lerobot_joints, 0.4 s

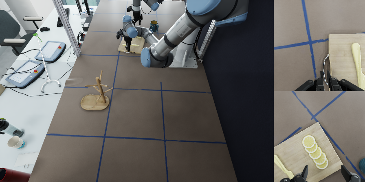R joints 43 -76 112 -92 117 96, 432 -322 121, -1 0 -100, -64 -77 0, 88. L joints -31 -152 -63 -97 -111 -58, 501 -40 49, 0 0 -100, -16 -99 0, 15. Camera 379 1117 999, 2 -58 -82, -100 -4 0
{"right_j1.pos": 42.6, "right_j2.pos": -75.5, "right_j3.pos": 112.1, "right_j4.pos": -91.6, "right_j5.pos": 117.4, "right_j6.pos": 96.4, "right_grip.pos": 100, "left_j1.pos": -31.0, "left_j2.pos": -152.2, "left_j3.pos": -63.3, "left_j4.pos": -97.1, "left_j5.pos": -110.7, "left_j6.pos": -58.4, "left_grip.pos": 17}

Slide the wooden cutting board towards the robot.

{"right_j1.pos": 42.6, "right_j2.pos": -75.5, "right_j3.pos": 112.1, "right_j4.pos": -91.6, "right_j5.pos": 117.4, "right_j6.pos": 96.4, "right_grip.pos": 100, "left_j1.pos": -30.9, "left_j2.pos": -152.1, "left_j3.pos": -62.2, "left_j4.pos": -98.1, "left_j5.pos": -110.6, "left_j6.pos": -58.5, "left_grip.pos": 17}
